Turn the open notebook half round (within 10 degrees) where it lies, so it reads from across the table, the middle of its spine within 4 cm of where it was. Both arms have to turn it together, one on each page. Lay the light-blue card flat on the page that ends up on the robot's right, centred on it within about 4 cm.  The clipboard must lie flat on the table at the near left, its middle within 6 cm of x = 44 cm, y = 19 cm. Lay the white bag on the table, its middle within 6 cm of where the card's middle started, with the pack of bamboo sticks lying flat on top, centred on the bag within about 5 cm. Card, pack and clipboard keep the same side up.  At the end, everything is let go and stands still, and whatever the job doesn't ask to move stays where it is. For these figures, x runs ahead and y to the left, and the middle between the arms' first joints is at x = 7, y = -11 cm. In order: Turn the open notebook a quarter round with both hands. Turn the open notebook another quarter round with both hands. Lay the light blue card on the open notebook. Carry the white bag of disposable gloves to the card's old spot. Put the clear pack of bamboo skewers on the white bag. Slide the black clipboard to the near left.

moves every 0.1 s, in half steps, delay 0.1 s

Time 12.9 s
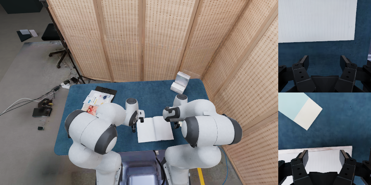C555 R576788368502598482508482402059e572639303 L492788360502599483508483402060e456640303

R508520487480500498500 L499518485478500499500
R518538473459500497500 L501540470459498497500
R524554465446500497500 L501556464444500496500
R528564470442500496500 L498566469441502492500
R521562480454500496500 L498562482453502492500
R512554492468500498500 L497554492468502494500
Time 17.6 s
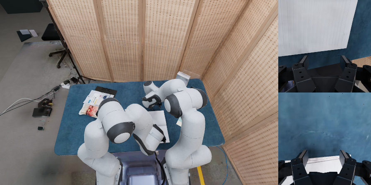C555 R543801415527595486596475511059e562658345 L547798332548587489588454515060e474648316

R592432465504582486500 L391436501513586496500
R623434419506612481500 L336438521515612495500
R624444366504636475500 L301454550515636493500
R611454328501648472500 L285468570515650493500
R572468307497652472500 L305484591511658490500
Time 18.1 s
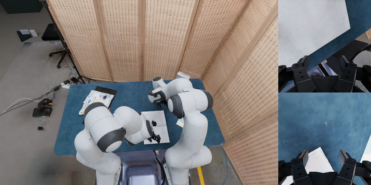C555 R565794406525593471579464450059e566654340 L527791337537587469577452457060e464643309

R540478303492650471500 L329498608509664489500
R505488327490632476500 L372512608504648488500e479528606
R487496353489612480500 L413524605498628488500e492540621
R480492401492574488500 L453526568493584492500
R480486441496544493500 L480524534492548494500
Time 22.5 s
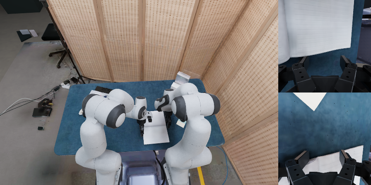C555 R564801374505588452509452413059e568649334 L509799353504587450512450414060e462649328

R470472535511436515500 L575472458497438492500
R461484536511424520500 L583478453497426492500
R454494539510416522500 L587486458500420494500
R445502537508410525500 L591490470503412495500
R440506535506408525500 L593490482503408495500
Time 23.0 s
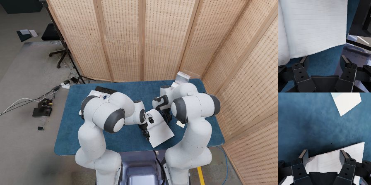C555 R561797384513592463550462422059e567649332 L521797341528582450544443431060e463647323

R434510529502406525500 L593490494504406494500
R430514523498404526500 L592488505504404494500
R429518513494406525500 L588488517505406496500
R429520507491408524500 L583490527505410496500
R434522499490414520500 L573492537507418496500
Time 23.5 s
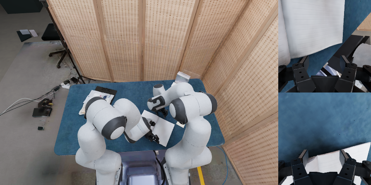C555 R549797392516595473588475461059e565650334 L538796334555579472572438469060e466646318

R439520493489420518500 L568494545507422496500
R447520488488430515500 L559500550505430496500
R456518483487436513500 L549506551504438499500
R475526481490454508500 L527522548503458503500
R492534482492472503500 L506538542502476506500
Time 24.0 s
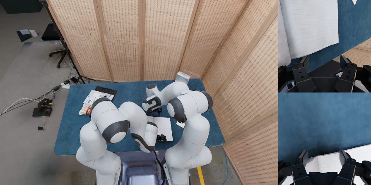C555 R537799394516596476599484500059e563652337 L551793336567574498574433499060e470647318

R505536484496482499500 L491544535501486508500
R510536486496488499500 L483546531501490508500
R510526499495490497500 L484536514501492508500
R513518513497492497500 L485528501503494508500
R513506527497492497500 L488514483502494506500
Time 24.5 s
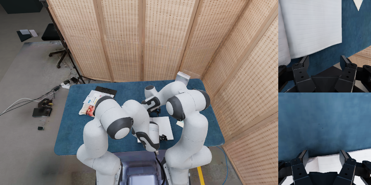C555 R536803394516596475599485504059e562654340 L551797337566575501575434501060e473649321

R514496542499492496500 L491504467500494506500
R514468542499494498500 L493472466500496506500
R512440536499494498500 L490442470500498506500
R510444524499494498500 L485444480500496506500
R508456512 L478458486500496506500
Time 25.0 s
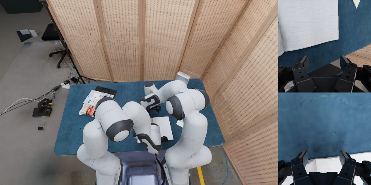C555 R537799400518595474598483506059e562655341 L553792334566575501575434501060e473648317

R507472502 L474480492500496506500
R505482496 L472496492498498507500
R505488496 L474506492496498506500
R503488497 L478508491496498506500
R503488497 L482506491496498506500
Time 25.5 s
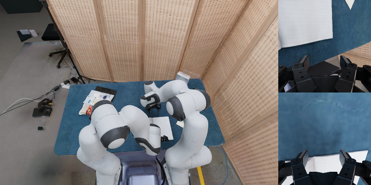C555 R537796401518595474598483507059e562653340 L551790333565576503576435501060e470645312

R503490497 L489502493
R503492497 L497498497
R503496495
R503500495
R503502495
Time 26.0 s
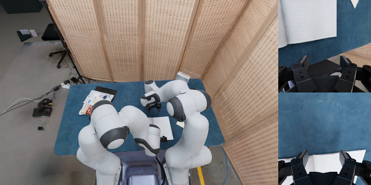C555 R538795400518595474598483508059e562653338 L550790333564577502577436503060e470645311

hold
hold
hold
hold
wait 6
R556500504509514503525 L479466513
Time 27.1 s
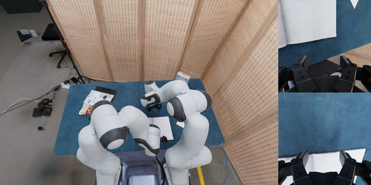C555 R538795400518595474598483508059e564652338 L550790333564577502577436503060e469644308

R613500504515528506525 L458428525500502500500
R667498501521540506522 L421408548506512504490
R697496497523546507513 L392396561513522508490
R702494491523548507500 L358418573520538515492
R693492490523546507500 L333440581521552518500
